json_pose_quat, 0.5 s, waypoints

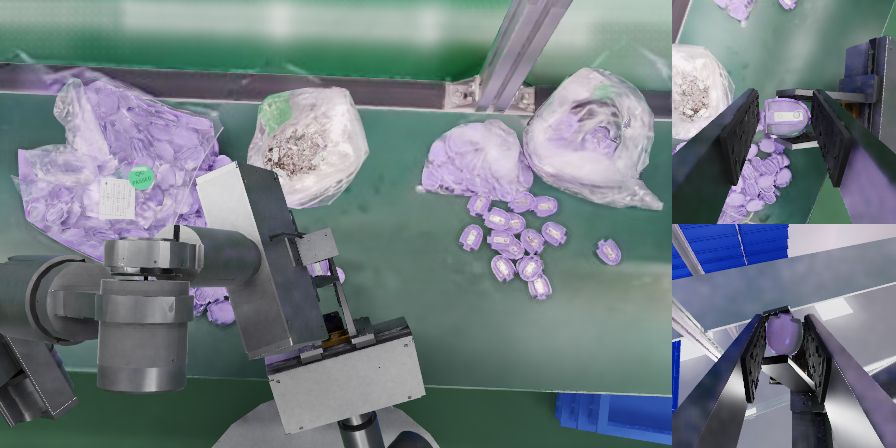R 374 16 160, 78 26 57, -31 95 0, 25. L 385 16 183, 13 -35 -93, -94 -35 0, 33. Camera 263 -8 1041, 19 1 -98, 5 -100 0
{"right": {"position": [0.374, 0.016, 0.160], "rotation": [0.875, -0.076, 0.457, 0.140], "gripper": 0.025}, "left": {"position": [0.385, 0.016, 0.183], "rotation": [0.109, 0.807, -0.559, 0.157], "gripper": 0.033}}

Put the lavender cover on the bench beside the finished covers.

{"right": {"position": [0.355, -0.001, 0.152], "rotation": [0.876, -0.076, 0.456, 0.140], "gripper": 0.040}, "left": {"position": [0.391, 0.017, 0.182], "rotation": [0.110, 0.807, -0.558, 0.158], "gripper": 0.026}}
